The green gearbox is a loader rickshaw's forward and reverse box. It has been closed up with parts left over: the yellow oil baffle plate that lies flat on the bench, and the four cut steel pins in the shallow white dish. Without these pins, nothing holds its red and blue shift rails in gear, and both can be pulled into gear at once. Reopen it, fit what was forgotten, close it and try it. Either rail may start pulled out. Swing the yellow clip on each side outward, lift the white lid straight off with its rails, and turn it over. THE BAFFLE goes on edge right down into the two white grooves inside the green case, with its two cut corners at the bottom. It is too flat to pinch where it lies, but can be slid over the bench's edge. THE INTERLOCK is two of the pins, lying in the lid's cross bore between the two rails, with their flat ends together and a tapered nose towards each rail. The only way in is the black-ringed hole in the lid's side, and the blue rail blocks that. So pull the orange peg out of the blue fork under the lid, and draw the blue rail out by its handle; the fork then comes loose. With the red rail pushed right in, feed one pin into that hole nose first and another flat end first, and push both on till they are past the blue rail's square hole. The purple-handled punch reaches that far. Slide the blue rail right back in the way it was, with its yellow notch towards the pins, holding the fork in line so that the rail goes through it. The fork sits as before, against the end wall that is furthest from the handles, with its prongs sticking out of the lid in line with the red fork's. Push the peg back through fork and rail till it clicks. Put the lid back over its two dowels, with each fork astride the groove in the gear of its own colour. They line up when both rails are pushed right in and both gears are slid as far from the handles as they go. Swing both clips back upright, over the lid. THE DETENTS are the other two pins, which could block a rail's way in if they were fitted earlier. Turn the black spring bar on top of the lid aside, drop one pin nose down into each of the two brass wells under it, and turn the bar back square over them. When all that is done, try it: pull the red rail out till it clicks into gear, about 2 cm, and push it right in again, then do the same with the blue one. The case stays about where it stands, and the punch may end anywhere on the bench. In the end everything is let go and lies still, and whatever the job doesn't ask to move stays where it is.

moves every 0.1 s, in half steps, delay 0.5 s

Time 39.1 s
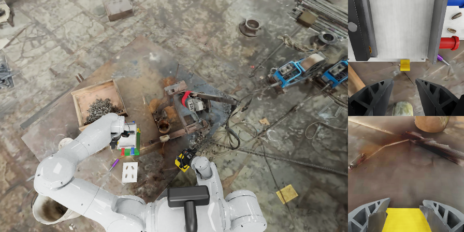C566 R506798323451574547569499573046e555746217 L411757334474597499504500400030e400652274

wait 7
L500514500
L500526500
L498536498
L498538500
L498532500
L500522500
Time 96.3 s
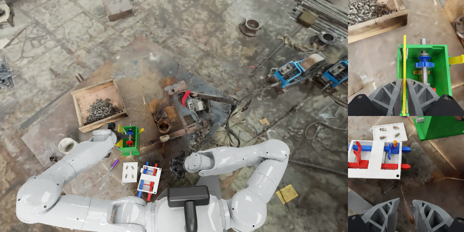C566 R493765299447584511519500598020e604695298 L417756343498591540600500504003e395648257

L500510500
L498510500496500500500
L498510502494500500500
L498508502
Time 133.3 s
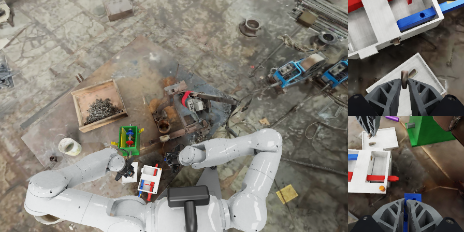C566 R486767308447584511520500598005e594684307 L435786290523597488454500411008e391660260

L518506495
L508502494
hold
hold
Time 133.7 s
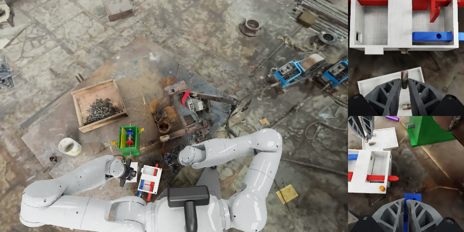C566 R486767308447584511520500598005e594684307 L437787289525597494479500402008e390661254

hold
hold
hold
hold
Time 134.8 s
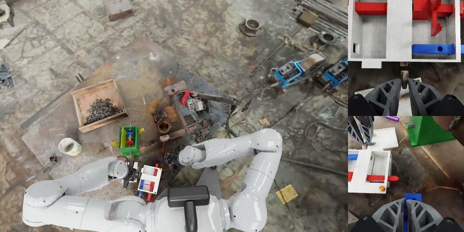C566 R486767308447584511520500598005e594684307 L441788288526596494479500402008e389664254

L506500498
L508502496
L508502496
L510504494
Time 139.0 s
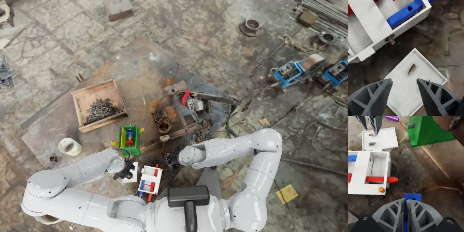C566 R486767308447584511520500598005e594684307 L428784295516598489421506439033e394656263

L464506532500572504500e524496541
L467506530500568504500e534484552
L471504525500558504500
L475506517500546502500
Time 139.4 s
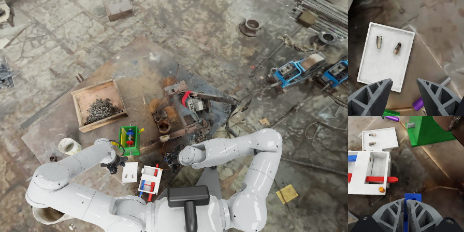C566 R486767308447584511520500598005e594684307 L413785303505598483401503489033e397655269

L483504513500532502500
L490502508500518502500e523488523
L496500504500508500500e517488517
L494500498
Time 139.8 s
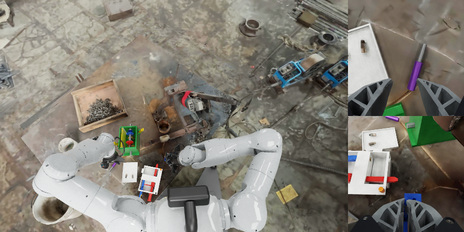C566 R486767308447584511520500598005e594684307 L407786309494599484408501539033e400655276

hold
hold
hold
L496516498
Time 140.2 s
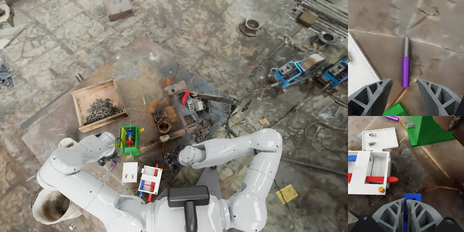C566 R486767308447584511520500598005e594684307 L405786311492599486415501553033e403654280

L494534496
L494544492
L496544492
L498534494
L498526496
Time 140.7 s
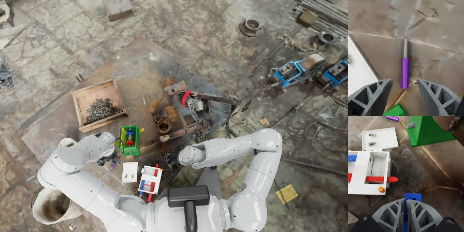C566 R486767308447584511520500598005e594684307 L404788311491599486416501554033e404655281

L500514498
L500504500
L500500502500498500467
L500500502500498500467
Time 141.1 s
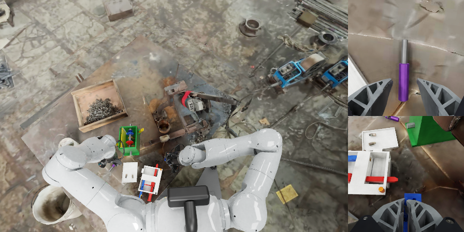C566 R486767308447584511520500598005e594684307 L403795310491599485416500554033e404659283

L502500500500500500482
L502500500502500500486
L502500500500500500486
L502500500500500500486e506496506
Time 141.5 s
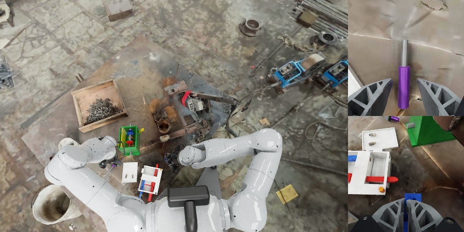C566 R486767308447584511520500598005e594684307 L403797309491599485416500554018e404661284

hold
hold
hold
hold
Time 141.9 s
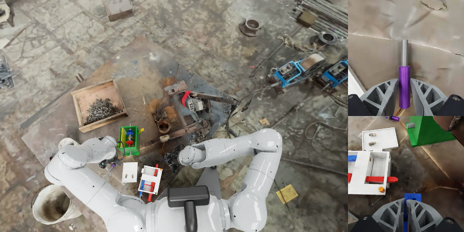C566 R486767308447584511520500598005e594684307 L403797309491599485416500554015e404661284

L502480500
L502458500
L508444496502482500490
L515442489502464500490
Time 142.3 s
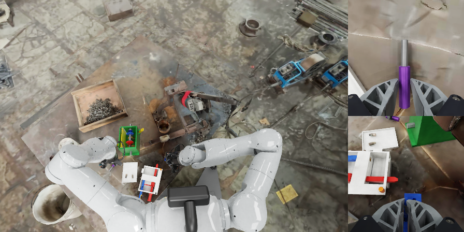C566 R486767308447584511520500598005e594684307 L403797309491598485416500554015e404660284

L525466481500444498490
L531488479500430498490e495490484
L533500476500428498490e500490492
L527498473500428502490
L529498471500426500490
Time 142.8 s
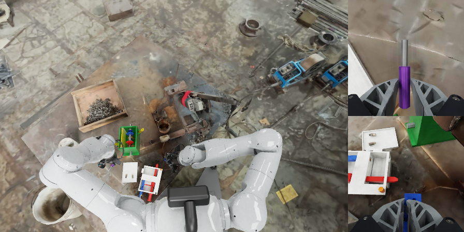C566 R486767308447584511520500598005e594684307 L404788308492598484409499542015e403655280

L531498471500428498490
L531498471500428500490
L533498472498426500490
L533498470498426498490
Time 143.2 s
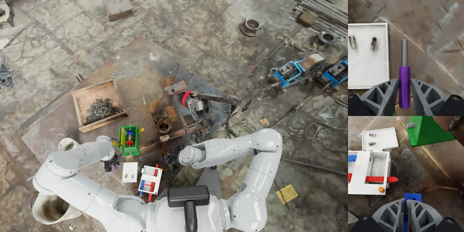C566 R486767308447584511520500598005e594684307 L410787303502599483401500487015e401653275

L531500471500428498490e489492471
L531498471500430498490e491494472
L531498473500434500490
L539502478500452498490
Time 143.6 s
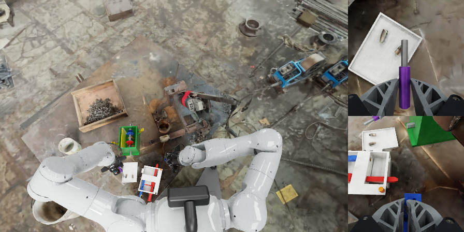C566 R486767308447584511520500598005e594684307 L417786298511599487423500436015e399651270

L547504480500466496490
L541506488500482498490
L532504494
L520502499
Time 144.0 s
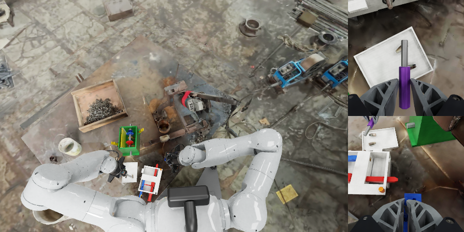C566 R486767308447584511520500598005e594684307 L421787293515599493461500408015e397651265

L512500499
L506500500
L506500500
L506500500
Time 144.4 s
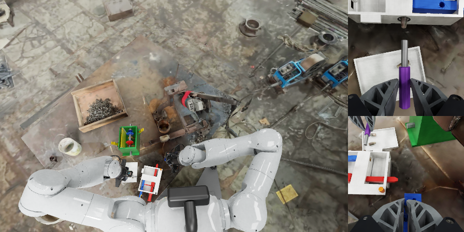C566 R486767308447584511520500598005e594684307 L429788290516599497481500402015e395653262

L504500500
L504500500
L504500500
L504500500
L504500500
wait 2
L508498498
L514498497
L518498497500502500490
L518498499
L514496499
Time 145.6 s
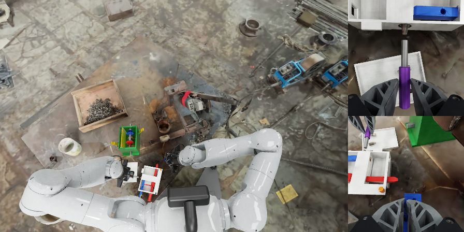C566 R486767308447584511520500598005e594684307 L430788290517599497481500402015e394654262

L510496496
L508498496
L510498498
L510500498
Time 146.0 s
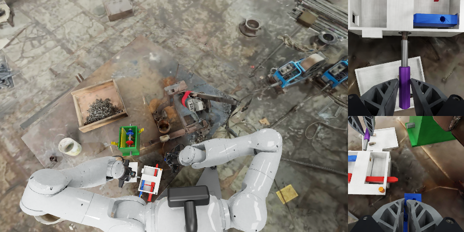C566 R486767308447584511520500598005e594684307 L433788289517599497481500402015e394654262

L512502499
L512504497
L510504496
L510504496
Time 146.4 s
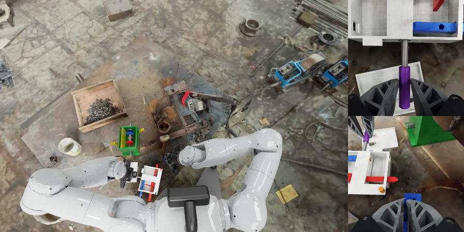C566 R486767308447584511520500598005e594684307 L435787289516599497480500402015e394654263

L508504498
L508504498
L508504498
L508502496500502498490
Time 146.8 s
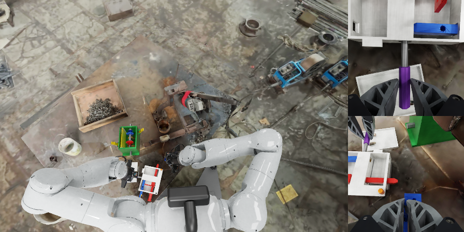C566 R486767308447584511520500598005e594684307 L436788289517599497480500402015e394655263

L508496496498502494490
L508496496
L504498498
L506498498500500502490
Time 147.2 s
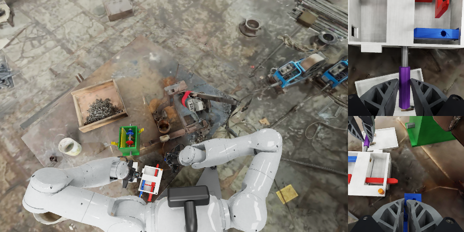C566 R486767308447584511520500598005e594684307 L438789289517599497480500402015e394656264

L508498498502500502490
L512500499502502502490
L512500497
L510498496
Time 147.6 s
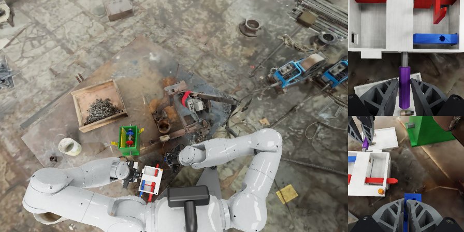C566 R486767308447584511520500598005e594684307 L439788288519598496480500402015e394657264

L506498498
L506498498
L504500498
hold
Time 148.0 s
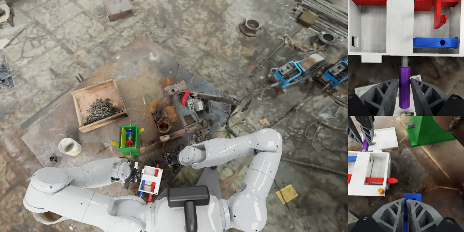C566 R486767308447584511520500598005e594684307 L441788288518598497479501402015e394657264

hold
hold
hold
L488500501
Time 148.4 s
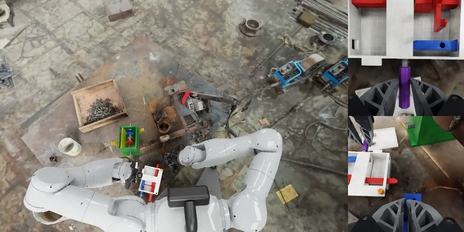C566 R486767308447584511520500598005e594684307 L441788287517598497479501402015e394657264

L474500505
L457500512
L449500518
L453500516
L459500512
L474500509
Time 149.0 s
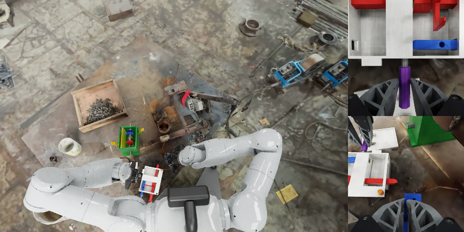C566 R486767308447584511520500598005e594684307 L440788287519598496479500402015e394657264

L486500505
L492498504
L492498504
L492500504
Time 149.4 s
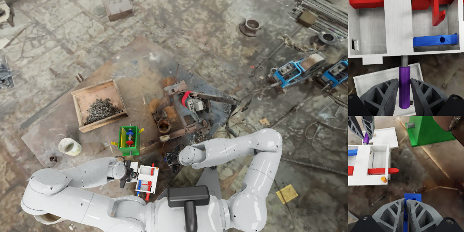C566 R486767308447584511520500598005e594684307 L433788289519598496479500402015e394655263

L494500504
L494500504
L494500504
L494500504
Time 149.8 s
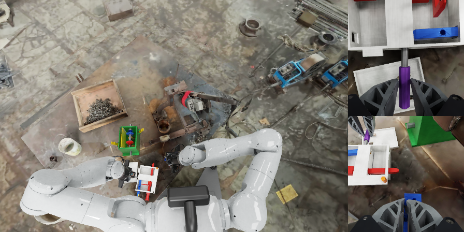C566 R486767308447584511520500598005e594684307 L432788289518598497479500402015e394654262

L494500504
L494500504
L496500504
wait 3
L486500503
L474500505
L472500505
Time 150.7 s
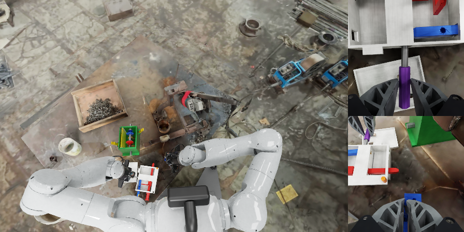C566 R486767308447584511520500598005e594684307 L432788289518598496479500402015e394654262

L478500503
L488500499
L496500498
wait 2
L497502482
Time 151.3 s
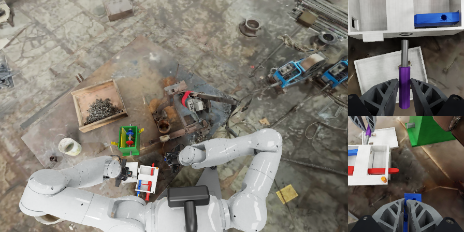C566 R486767308447584511520500598005e594684307 L427788290518598497479501402015e394653262

L494502466
L489502437
L486502419
L488510421
L491516434
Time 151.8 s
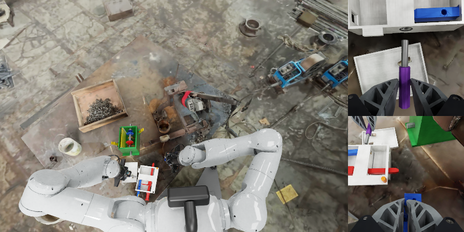C566 R486767308447584511520500598005e594684307 L426789290517598497479501402015e395653262

L498526458
L503536472
L505532488
L504524496
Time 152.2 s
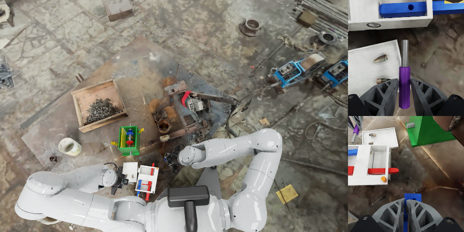C566 R486767308447584511520500598005e594684307 L422790277517599498479501402015e395651260

L504512496
L502504496
L502502496498498500514
L502502496498498500514
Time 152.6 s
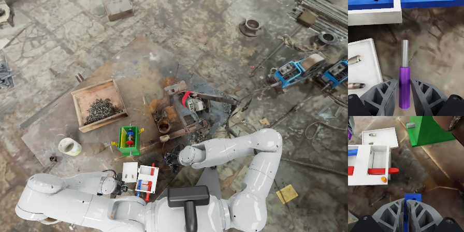C566 R486767308447584511520500598005e594684307 L422795272517598497479501402015e393654259

L504502496498500498511
L502500496
L502500496
L502500496
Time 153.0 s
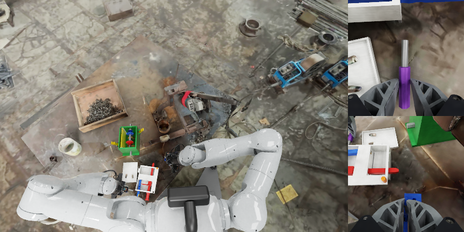C566 R486767308447584511520500598005e594684307 L422797272517599497479501402016e392656259

L502502496
L502502496
hold
hold
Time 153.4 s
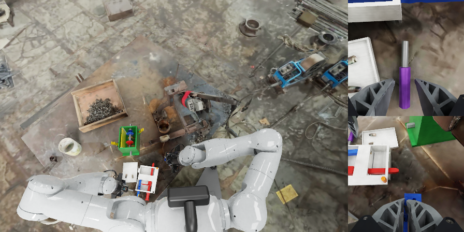C566 R486767308447584511520500598005e594684307 L422797272518598497479500402027e393655259

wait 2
L496478500
L492456500
L500452490494486500500
L513456477488474497500
R482500493498500498496 L530476453478456491500
R465498486498498496496 L541494436469440489500
R431494475498496494496 L542494424467432488500
R409494468498496492496 L534488422468430490500
